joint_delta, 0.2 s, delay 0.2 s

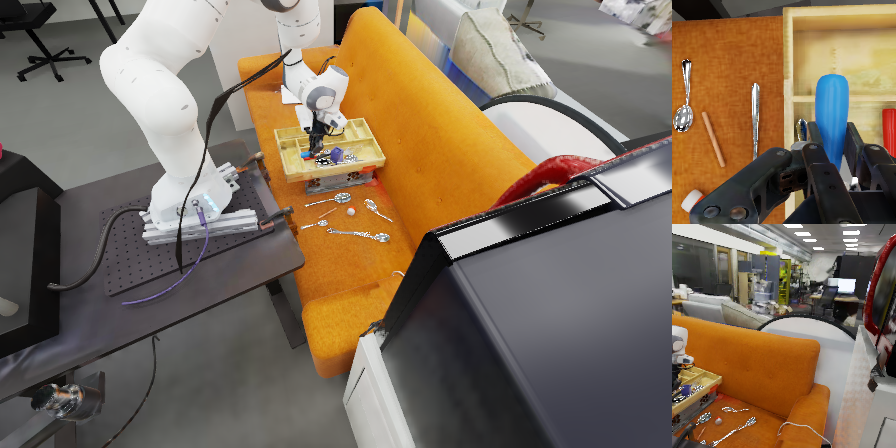R joints 16 51 7 -116 10 149 23, 420 222 224, -34 7 -94, 22 98 -1, 21. Camera 78 -663 1038, 27 52 -81, 89 -46 0

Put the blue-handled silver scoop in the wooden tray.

R542559500621484444523480
